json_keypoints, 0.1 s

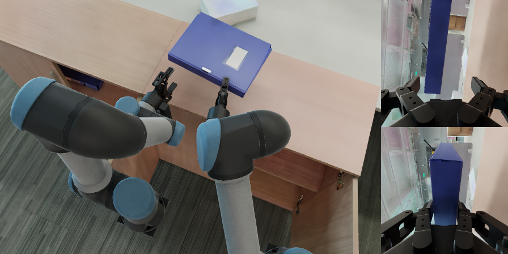R 493 148 171, 98 18 0, 0 0 -100, 35. L 463 340 148, 99 -16 -4, -6 -11 -99, 85. Camera -133 15 1213, 37 16 -91, 39 -92 0
{"right": {"points": [375.3, 126.5, 170.8, 493.4, 148.0, 198.4, 493.4, 148.0, 143.4]}, "left": {"points": [344.8, 358.9, 152.3, 460.3, 334.5, 95.7, 466.1, 345.8, 199.6]}}

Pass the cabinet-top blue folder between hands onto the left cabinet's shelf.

{"right": {"points": [375.3, 126.5, 170.6, 493.3, 148.2, 180.7, 493.3, 148.2, 160.7]}, "left": {"points": [381.0, 290.6, 173.4, 496.4, 257.7, 120.8, 496.2, 257.0, 225.8]}}
